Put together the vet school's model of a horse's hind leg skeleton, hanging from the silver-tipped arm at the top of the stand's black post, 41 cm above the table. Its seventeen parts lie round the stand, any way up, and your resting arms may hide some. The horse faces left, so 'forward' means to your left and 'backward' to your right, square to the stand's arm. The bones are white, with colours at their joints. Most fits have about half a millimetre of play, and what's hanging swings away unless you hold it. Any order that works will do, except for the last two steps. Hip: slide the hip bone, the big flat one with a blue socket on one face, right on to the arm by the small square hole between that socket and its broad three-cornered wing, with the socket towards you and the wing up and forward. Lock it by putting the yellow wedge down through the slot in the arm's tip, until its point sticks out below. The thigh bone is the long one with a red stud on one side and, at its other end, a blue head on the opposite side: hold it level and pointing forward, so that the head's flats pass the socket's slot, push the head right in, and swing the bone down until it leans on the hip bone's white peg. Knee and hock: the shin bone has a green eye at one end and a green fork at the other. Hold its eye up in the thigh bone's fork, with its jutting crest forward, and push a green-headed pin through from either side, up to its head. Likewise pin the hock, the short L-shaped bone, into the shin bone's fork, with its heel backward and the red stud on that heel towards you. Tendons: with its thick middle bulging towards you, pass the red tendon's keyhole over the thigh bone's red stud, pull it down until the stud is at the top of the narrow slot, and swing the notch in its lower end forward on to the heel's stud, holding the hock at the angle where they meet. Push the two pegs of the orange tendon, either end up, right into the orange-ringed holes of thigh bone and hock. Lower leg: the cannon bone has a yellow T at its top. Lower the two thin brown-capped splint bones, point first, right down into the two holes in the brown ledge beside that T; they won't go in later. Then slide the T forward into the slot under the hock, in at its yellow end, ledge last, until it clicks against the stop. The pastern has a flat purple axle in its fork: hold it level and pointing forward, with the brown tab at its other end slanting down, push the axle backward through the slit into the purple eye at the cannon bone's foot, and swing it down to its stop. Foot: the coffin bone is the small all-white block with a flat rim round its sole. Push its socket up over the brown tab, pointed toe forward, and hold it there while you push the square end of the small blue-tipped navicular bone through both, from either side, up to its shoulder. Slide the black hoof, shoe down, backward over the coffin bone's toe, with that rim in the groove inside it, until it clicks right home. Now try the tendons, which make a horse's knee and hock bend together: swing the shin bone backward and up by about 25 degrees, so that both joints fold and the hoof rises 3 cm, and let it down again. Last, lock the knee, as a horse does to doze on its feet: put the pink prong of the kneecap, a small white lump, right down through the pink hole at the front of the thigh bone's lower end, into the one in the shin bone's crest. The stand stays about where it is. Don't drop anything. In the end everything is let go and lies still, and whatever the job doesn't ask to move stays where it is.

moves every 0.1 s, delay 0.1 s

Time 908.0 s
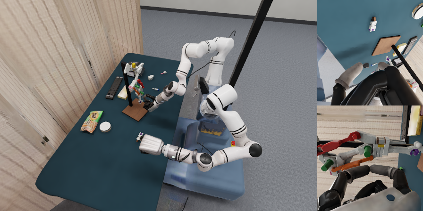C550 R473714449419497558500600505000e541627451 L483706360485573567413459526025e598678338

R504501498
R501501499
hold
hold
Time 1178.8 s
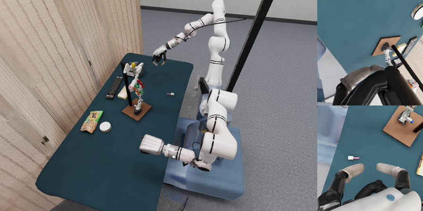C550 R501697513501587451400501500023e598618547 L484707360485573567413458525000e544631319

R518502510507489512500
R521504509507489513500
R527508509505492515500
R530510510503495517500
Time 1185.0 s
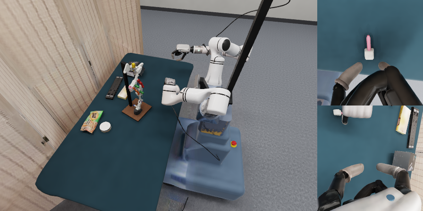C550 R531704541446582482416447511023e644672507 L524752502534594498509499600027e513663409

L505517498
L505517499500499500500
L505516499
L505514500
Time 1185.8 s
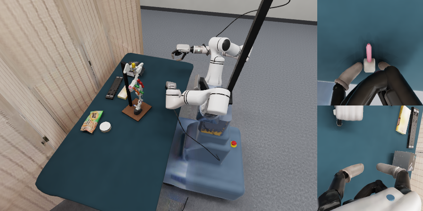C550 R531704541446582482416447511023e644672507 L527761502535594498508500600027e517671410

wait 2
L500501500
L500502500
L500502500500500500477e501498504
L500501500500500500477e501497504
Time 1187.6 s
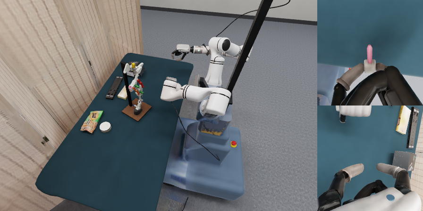C550 R531704541446582482416447511023e644672507 L527749502535594498507499600016e512657412

hold
L494489489502498498490
L488478479504496496490
L477468469506493494490
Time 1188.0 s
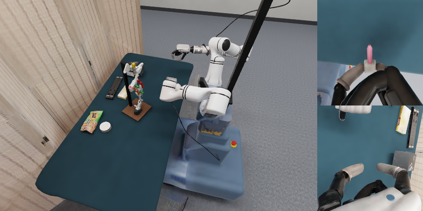C550 R531704541446582482416447511023e644672507 L526747499537593500506498600016e510656408

L474463464507492493490
L472461462507491492490
L473461462508491492490
L473462461508491492490e495497428
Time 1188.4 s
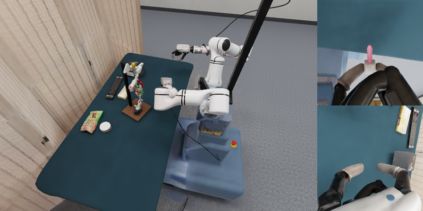C550 R531704541446582482416447511023e644672507 L518732485546588513495488599016e502650388

L473463460507492493490e503501426
L472463460507491492490
L473464460508491492490
L472465460508491493490
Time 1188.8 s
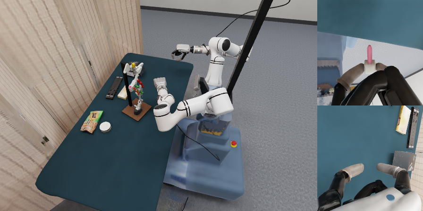C550 R531704541446582482416447511023e644672507 L509717470556578528481479596016e504648361

L470466460507491494490
L470464461508491494490
L471464462509490494490
L472465463509490492490
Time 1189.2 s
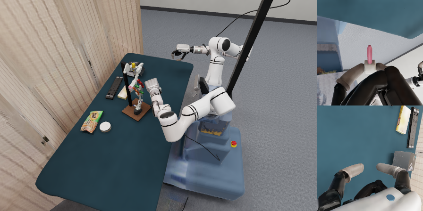C550 R531704541446582482416447511024e644672507 L498702455561566545465471589016e510639345

L472465465510489490490
L471467468509489491490
L473469472509489490490
L474472477510489491490
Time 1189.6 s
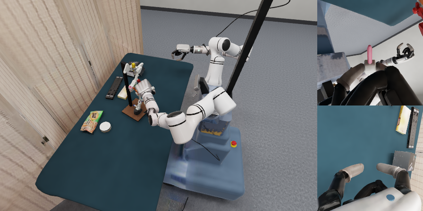C550 R531704541446582482416447511024e644672507 L488688443562548563447466578016e516630338

L474474480510488490490
L476477485510488489490
L477478488510488489490
L479481493511488489490
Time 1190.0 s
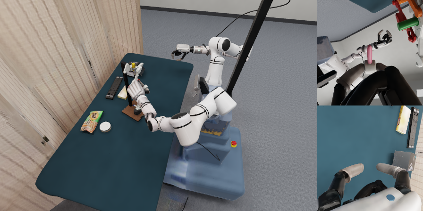C550 R531704541446582482416447511024e644672507 L478678436556529578430466563016e520627335

L480483497511489489490
L482486502511489488490
L482488504511489488490
L484491508511489487490
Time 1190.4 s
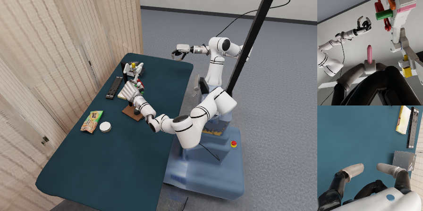C550 R531704541446582482416447511024e644672507 L470671435545508589416470546016e521630333

L483493510511489487490
L485495514511489487490
L486496517511489488490
L487497519512490487490
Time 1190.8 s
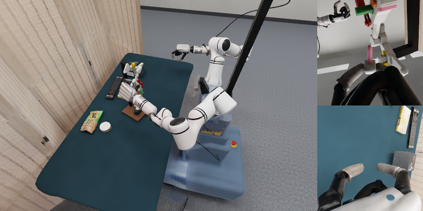C550 R531704541446582482416447511024e644672507 L463669439530489595406480527016e518635335

L486498520513490487490
L488500518511490489490
L490501517509492491490
L495506510505496495490
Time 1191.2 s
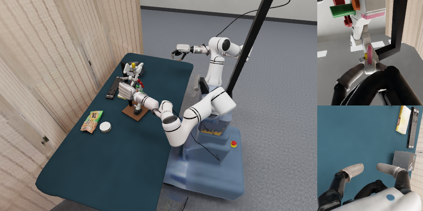C550 R531704541446582482416447511024e644672507 L457669446513471595401492511016e512642342

L498512503
L498512499
L498510499
L499504499
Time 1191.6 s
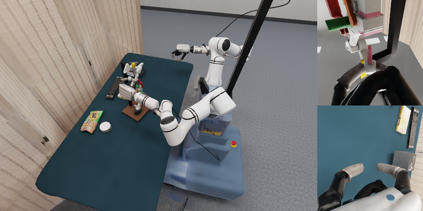C550 R531704541446582482416447511024e644672507 L456673448511468594401494509016e510647344

L500502499
hold
hold
L499503499500500500507
L499506499
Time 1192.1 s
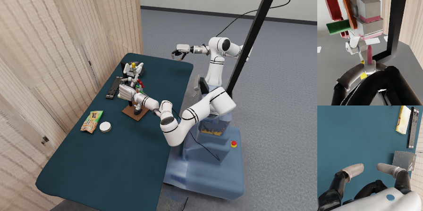C550 R531704541446582482416447511024e644672507 L456674448511468594401494509016e510648345

L499509499
L500509499
L500507499
L499506500
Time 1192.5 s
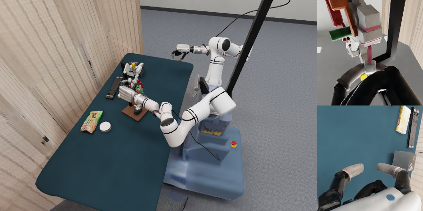C550 R531704541446582482416447511024e644672507 L456676447511468594401494509016e511650345

L499505500
L500505500
L500505499
L499504499
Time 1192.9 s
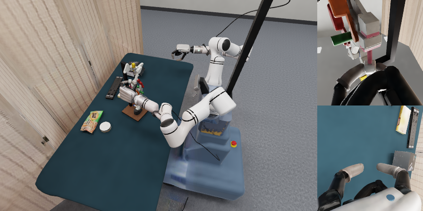C550 R531704541446582482416447511024e644672507 L456678448511468594401494509016e511651345

L499505499
L500505500
L500505499
L500504499
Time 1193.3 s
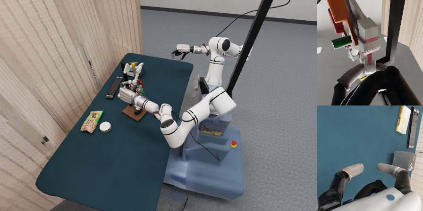C550 R531704541446582482416447511024e644672507 L456680448511468594401494509016e511653345

L499503499
L499502500
hold
hold
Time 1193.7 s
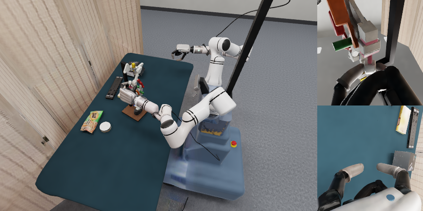C550 R531704541446582482416447511024e644672507 L456680447511468594401494509016e511653345

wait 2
L500503500
L500505500
L500507500
L500507499
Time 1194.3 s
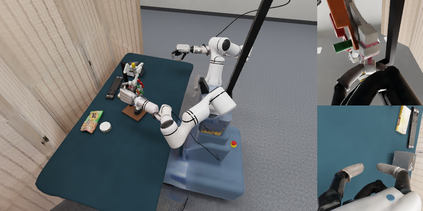C550 R531704541446582482416447511024e644672507 L456681448511468594401494509016e511654345

L500508499
L499510498
L499512498
L499514497
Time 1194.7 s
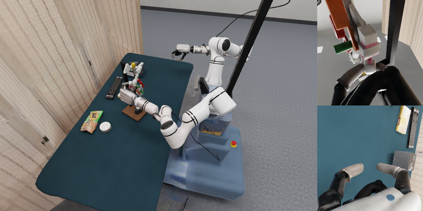C550 R531704541446582482416447511024e644672507 L456682448511466594401493510016e511656346

L499513497
L499513497498499498500
L499513497498499498500
L499513496497499498500
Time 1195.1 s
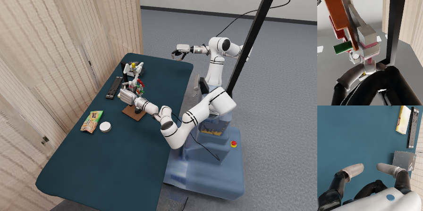C550 R531704541446582482416447511024e644672507 L456682448512465593401492509016e511657346

L499512496497499498500
L499512496497499498500
L499513496498499497500
L499513496498500497500
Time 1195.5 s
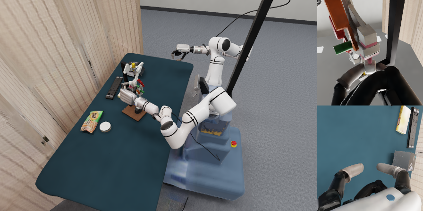C550 R531704541446582482416447511024e644672507 L456682448512466593401492509016e511658346

L499513496498500497500
L499512497497499498500
L499512497497499498500
L499512497497499498500
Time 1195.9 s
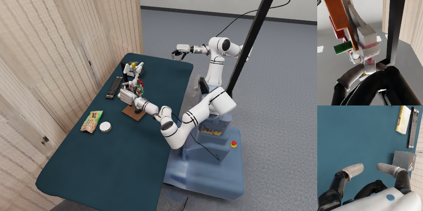C550 R531704541446582482416447511024e644672507 L456682448512465593401492509017e512658346

L499512497497499497500
L499512497498499497500
L499512497498500498500
L499512497498500498500
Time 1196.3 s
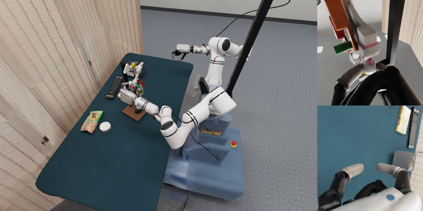C550 R531704541446582482416447511024e644672507 L456682448511465593401492509017e511657346

L499512496497499498500
L499512496497499498500
L499512497498499497500
L498512498501500496500
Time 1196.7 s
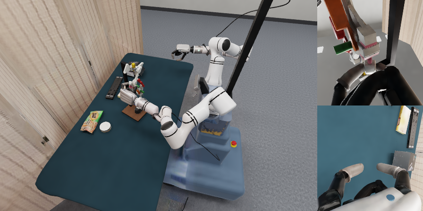C550 R531704541446582482416447511024e644672507 L456682448512466593401492509017e512658346

L498512498504500495500
L499510497506501497500
L500502497508501500500
L501501499503499505500
